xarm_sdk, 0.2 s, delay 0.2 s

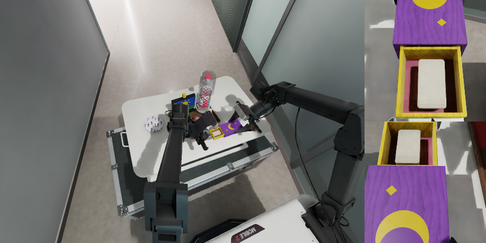R 415 -144 103, 1 76 -65, 100 -1 0, 53. L 428 -23 100, 0 -77 -64, -100 0 1, 22. Camera 142 209 709, 52 -20 -83, -37 -93 0
right.set_servo_cartesian([415.1, -144.4, 102.8, -179.8, -49.5, 89.1])
right.set_gripper_position(515)
left.set_servo_cartesian([428.0, -23.2, 100.0, 179.5, -50.1, -89.4])
left.set_gripper_position(210)

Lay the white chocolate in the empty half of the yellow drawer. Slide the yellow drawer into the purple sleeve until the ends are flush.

right.set_servo_cartesian([413.3, -140.9, 104.0, -179.5, -49.9, 89.2])
right.set_gripper_position(121)
left.set_servo_cartesian([427.0, -46.6, 101.1, 179.5, -50.2, -90.0])
left.set_gripper_position(211)
